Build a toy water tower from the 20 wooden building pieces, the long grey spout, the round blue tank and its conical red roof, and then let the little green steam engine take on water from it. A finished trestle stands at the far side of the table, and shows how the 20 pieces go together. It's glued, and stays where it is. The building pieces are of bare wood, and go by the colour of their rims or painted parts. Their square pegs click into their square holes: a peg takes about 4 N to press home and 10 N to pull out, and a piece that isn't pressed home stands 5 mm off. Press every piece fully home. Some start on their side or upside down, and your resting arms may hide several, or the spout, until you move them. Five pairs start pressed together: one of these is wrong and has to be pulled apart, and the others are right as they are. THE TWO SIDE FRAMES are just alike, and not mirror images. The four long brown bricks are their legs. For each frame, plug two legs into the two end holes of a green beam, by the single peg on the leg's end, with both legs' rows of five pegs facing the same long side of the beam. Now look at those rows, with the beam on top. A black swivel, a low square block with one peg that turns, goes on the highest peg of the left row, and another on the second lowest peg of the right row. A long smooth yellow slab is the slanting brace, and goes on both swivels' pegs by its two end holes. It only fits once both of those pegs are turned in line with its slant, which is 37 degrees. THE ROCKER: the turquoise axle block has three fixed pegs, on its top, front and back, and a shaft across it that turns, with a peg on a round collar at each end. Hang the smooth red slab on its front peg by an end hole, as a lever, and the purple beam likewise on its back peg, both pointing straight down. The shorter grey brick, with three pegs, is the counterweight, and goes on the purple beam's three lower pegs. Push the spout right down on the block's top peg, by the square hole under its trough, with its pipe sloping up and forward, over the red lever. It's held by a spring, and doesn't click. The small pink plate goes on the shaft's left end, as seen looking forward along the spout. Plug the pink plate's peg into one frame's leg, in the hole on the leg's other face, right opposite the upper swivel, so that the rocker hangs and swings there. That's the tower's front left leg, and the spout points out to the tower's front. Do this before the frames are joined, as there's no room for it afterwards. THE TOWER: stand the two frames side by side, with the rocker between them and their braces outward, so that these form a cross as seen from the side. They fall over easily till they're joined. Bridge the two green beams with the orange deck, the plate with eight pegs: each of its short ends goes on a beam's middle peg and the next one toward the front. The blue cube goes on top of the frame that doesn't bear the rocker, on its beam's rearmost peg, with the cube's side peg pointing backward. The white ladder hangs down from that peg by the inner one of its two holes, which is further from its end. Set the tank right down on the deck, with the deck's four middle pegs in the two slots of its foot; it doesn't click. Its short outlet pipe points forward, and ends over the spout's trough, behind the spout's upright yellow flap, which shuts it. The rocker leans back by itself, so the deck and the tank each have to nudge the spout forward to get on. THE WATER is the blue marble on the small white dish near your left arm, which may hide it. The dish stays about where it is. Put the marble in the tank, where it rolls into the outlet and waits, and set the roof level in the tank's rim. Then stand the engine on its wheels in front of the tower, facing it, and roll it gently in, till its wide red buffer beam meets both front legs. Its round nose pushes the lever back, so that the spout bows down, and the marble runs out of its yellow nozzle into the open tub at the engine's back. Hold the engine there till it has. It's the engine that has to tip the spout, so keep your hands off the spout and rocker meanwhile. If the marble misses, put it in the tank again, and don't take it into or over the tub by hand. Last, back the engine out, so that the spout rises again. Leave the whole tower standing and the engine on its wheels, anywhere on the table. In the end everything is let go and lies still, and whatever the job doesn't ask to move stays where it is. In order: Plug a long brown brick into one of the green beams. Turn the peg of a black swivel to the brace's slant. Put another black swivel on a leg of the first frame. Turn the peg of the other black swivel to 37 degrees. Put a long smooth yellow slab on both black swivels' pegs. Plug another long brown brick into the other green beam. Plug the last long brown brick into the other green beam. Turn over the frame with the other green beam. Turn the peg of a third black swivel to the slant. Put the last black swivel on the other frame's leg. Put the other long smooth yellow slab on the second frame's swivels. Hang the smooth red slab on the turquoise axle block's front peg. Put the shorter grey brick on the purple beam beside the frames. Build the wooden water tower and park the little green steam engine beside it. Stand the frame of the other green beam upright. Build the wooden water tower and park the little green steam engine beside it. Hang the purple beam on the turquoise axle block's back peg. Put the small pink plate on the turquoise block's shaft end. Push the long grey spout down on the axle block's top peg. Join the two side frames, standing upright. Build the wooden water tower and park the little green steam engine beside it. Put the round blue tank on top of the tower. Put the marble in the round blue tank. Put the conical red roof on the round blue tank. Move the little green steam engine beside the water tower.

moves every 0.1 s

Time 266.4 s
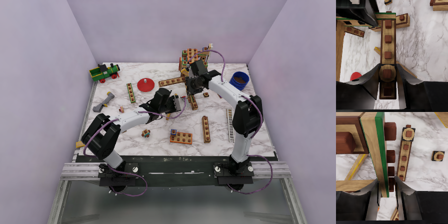C561 R539707399477586546594508533027 L517704379568552552526550417031

L498501500
L498500500
hold
hold
hold
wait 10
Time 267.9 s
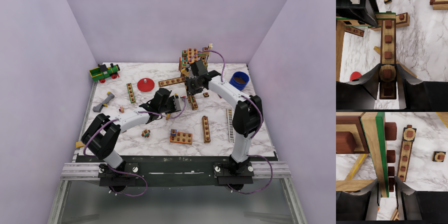C561 R538707399476586546594508533027 L517705379567552552526550417031

hold
R501498500500500499535
R501498500500500499535
R501498500500501500533
R501498500 L502495502
L504492503503500497490
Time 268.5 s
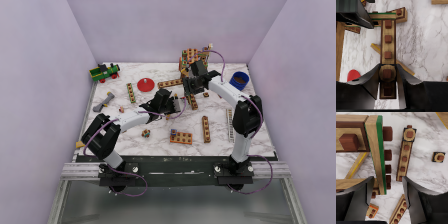C561 R539707399476586546594508534061 L516707378566556551525548416031

L504492504503500496490
L504492504503500496490
L504492503503501497490
L503494502502501498490
L501497501
hold
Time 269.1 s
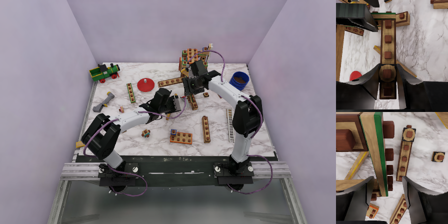C561 R539707399477586546594508533061 L517705379567553553526550417031

hold
L501500498
L501500498
hold
hold
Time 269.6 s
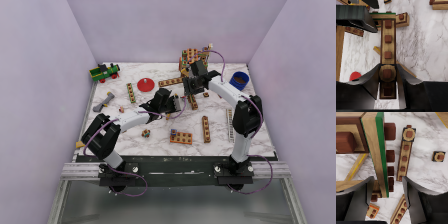C561 R539707399477586546594508533061 L517705379568552552526549417031

hold
hold
hold
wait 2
R502491498499499499500
R503481496498498499500
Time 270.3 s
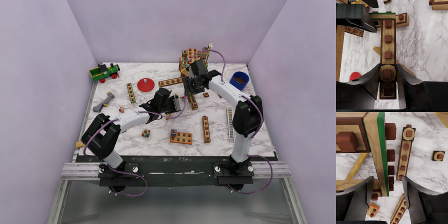C561 R539705399477586546594508533061 L517705378568552552526549417031

R511469497500498500500 L495505499497496501490
R518464498502497501500 L491509499494492501490
R542467489503498502500 L482513498487481501490
R562468484504500502500 L473516497481470501490
R575476473505502502500 L466512496477457499490
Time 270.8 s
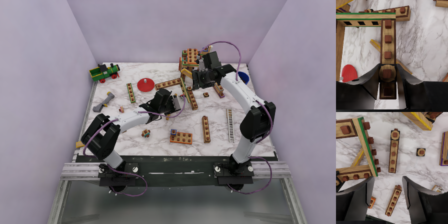C561 R552689398476582553595508530061 L513708378560558555537541417031

R577487464504502501500 L463504496477448497490
R564501462503501501500 L464493498482442492490
R551509466502499500500 L462487501487437489490
R534514475501498500500 L460494502493435487490
R523516482500498501500 L459502504498433486490
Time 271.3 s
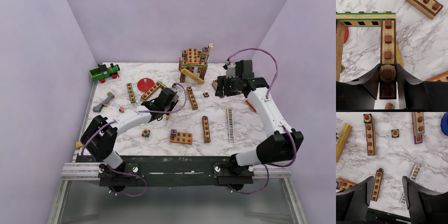C561 R577683383481578560597506522061 L505705377528565571584519450031

R510516492500497501500 L457521502503434487490
R502515499499496501500 L456535500507435488490
R497514504499495501500 L455548497510442492490
R496514505499496501500 L452562492511448496490
R496514505499496501500 L455562490510459501490
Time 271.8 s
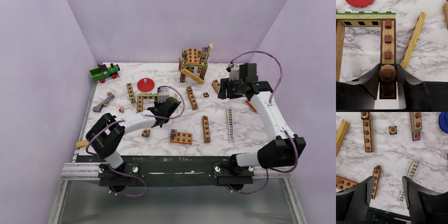C561 R580683381481577560597506522061 L497716376491559580599502510031

R497514505499497501500 L460552491511467503490
R497513504498497501500 L468542494509477506490
R498510504 L472538494506484508490
R499508503 L477528495504490509490
R500506501 L481519496503493508490
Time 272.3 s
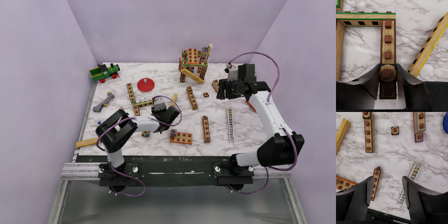C561 R579686382478578559596508525061 L493727376479554582596495528031

R501503500 L483513497502494508490
L485512496500495508490
L483514494499495509490
L482515493498495510490
L482516493498495510490
L482516493498495510490
L482516493498495510490
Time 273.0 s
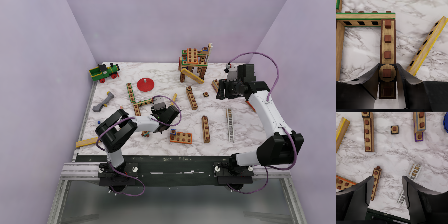C561 R579687382478578559596508525061 L494726377479552583596492529031

L482516493498495510490
L482515493498495510490
L483512493498496509490
L486508494498497507490
L489505494498499505490
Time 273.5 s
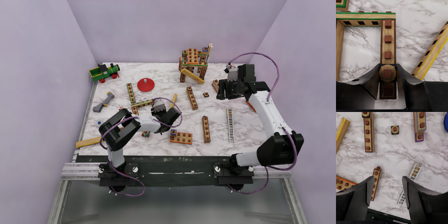C561 R579687382478578559596508525061 L491729376473551582595499532031

L492503496499499503490
L495502498
L497502498
L498502498
L498502498
L498502498
L498502498
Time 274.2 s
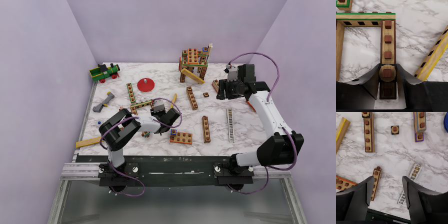C561 R579687382478578559596508525061 L490729375472550582594499533031

L498502498
L498502498
L498502498
L499502498
L499501498498501501529
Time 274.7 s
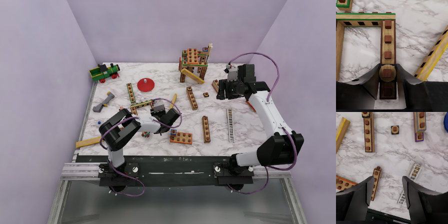C561 R579687382478578559596508525061 L490729375472550582594499533031

L500501498498501501529
L500501499499501500528
L506496504
L509494506502501496500
L509494506502501496500
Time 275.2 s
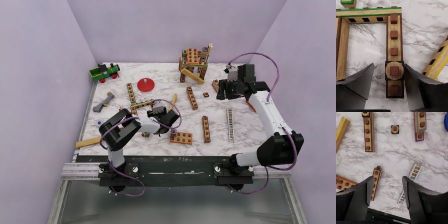C561 R579687382478578558596508525061 L487731373469551580594505533059

L509494506502501496500
L509494506502501496500
L508494505502501496500
L507495504501501497500
L506496503
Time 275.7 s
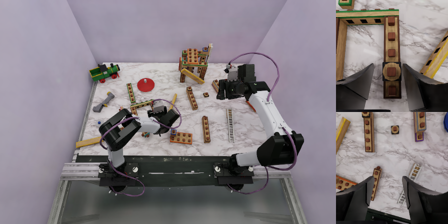C561 R579687382478578559596508525061 L489731374471551581595503532059

L505496502
L504497502
L501498500
hold
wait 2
L495495490496499503500
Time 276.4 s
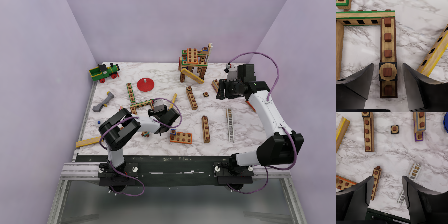C561 R579687382478578559596508525061 L490730374472551581595502532059

L490491480492500507500
L493481469483503507500
L498475461477506506500
L500474463463506501500
L497478466451504498500
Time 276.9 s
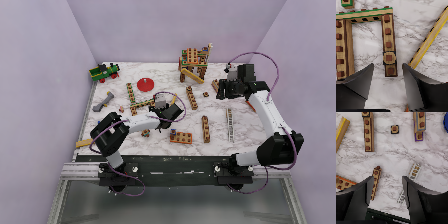C561 R579687382478578559596508525061 L493717368477566572597507525059

L494486475442501492491
L489494482437497488491
L488513487439497486490
L491525489443496484500
L493526489455497486500
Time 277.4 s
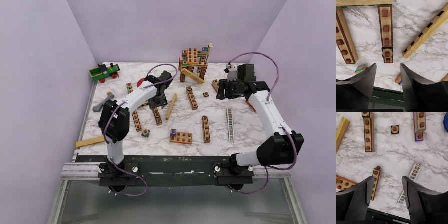C561 R579687382478578559596508525061 L491710375491597524595501531048

L496520492466497488500
L500513488477499492500
L501509486484500496500
L501509485488501499500
L499511488490501500500
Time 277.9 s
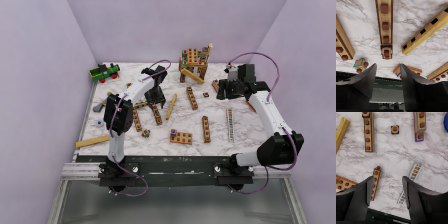C561 R579687382478578559596508525061 L491711376500600507594497533048

L499511491492500501500
L498512492493500501500
L498511493494500502500
L498507495496500501500
L498503497
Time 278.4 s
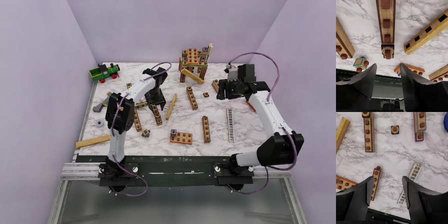C561 R579687382478578559596508525061 L491714374500600501594500533048

L498501499
hold
hold
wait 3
L501512502
L502523504502500499500
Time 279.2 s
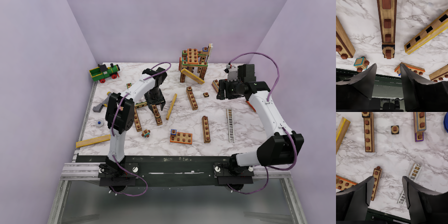C561 R579687382478578559596508525061 L491715373500600500594500533048

L500529501501500500500
L499531498499500500500
L500519501
L501512503
L501507503
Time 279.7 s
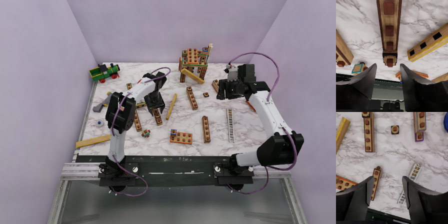C561 R579687382478578559596508525061 L490722373499600499594501533048

L501506502
L501506500
L501506500
L500505499
L500504500
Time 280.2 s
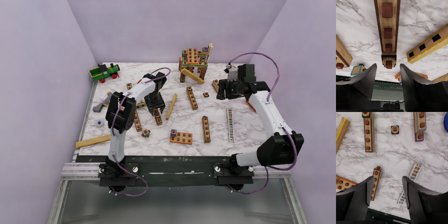C561 R579687382478578559596508525061 L490723373500600500594500533048

hold
hold
hold
L500499500500500500460
L500499500500500500460
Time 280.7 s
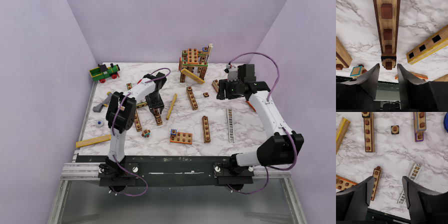C561 R579687382478578559596508525061 L490723373500600500594500533024

L500499500500500500465
L500499500500500501488
L500499500500500501489
L500499500500500501489
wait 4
L499502499500517501490
L498505500500533502490
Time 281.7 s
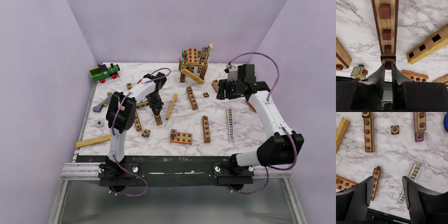C561 R579687382478578559596508525061 L490723373500600499596500529012

L499505501500541502490
L499505501500543502490
L499505501500538502490
L500505501500535502490
L500505501500528502490
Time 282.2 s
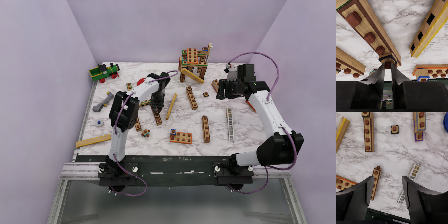C561 R579687382478578559596508525061 L491723373501600499599499486013

L500505501500523501490
L499505501501515501490
L499505501501510501490
L499505501500506501490
L499505501500504501490
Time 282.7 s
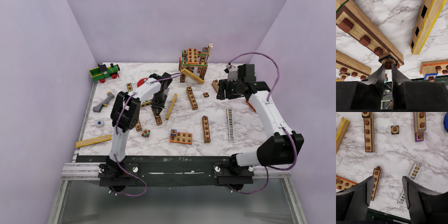C561 R579687382478578559596508525061 L492723373501600499596499472013

L499505501500503501490
L499505501
L499505501
L499505501
L499505501500501501536
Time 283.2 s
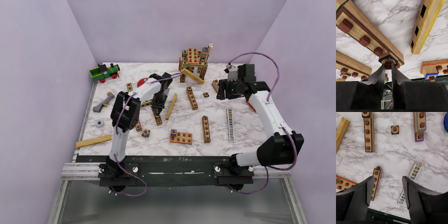C561 R579687382478578559596508525061 L492723373501600499596499471014

L499505501500501501536
L499504501500501501532
hold
L501496502
L501496502
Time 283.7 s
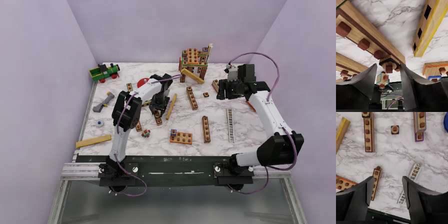C561 R579687382478578559596508525061 L491725373499600498595500469047

L501496501
L501496501
L501496501
L500496500
L500496500
L500496500
L500496500
L500496500
L500496500
L500498500
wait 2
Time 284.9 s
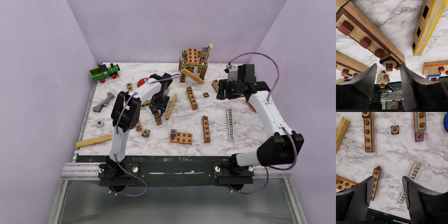C561 R579687382478578559596508525061 L491724373499600499595500470047

L500502499
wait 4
L499490498499499501500
L498478497498498501500
L492469496501492500500
L485461497503486498500
L464464484504477497500
L443470472503470498500
